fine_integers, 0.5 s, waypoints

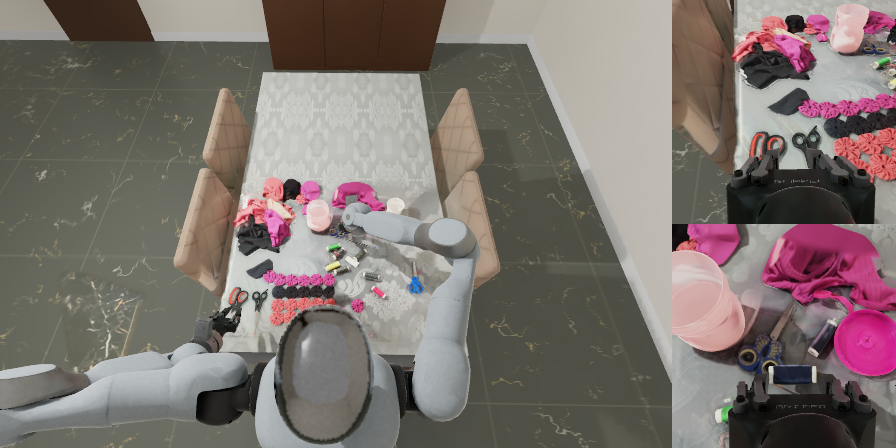R 636 -56 53, 36 6 -93, 17 -99 0, 57. L 284 329 124, 71 -12 -69, -17 -99 0, 33. Camera -81 -20 1306, 51 1 -86, 2 -100 0
63618,-5604,5253,-30453,-2550,-5828,5697,28445,32910,12403,28188,-2377,12054,3327

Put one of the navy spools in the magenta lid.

70898,-16023,5254,-30814,7619,-6028,1624,27885,34145,13172,27982,-2388,12570,3426
